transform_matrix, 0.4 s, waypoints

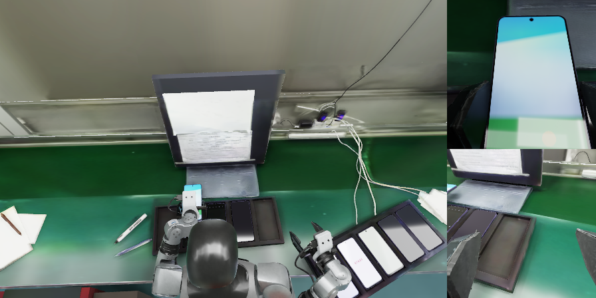R 168 -276 171, 88 39 -26, 39 -92 -7, 80. L 315 116 63, 76 4 -65, 4 -100 -2, 75. Camera -113 -19 1086, 56 1 -83, -1 -100 -2
right matrix: 0.262 0.386 0.884 0.168 0.040 -0.920 0.390 -0.276 0.964 -0.067 -0.256 0.171; gripper: 0.080
left matrix: 0.646 0.044 0.762 0.315 0.017 -0.999 0.043 0.116 0.763 -0.015 -0.646 0.063; gripper: 0.075

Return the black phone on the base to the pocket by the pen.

left matrix: 0.606 0.057 0.793 0.251 0.038 -0.998 0.043 0.188 0.795 0.004 -0.607 0.060; gripper: 0.034
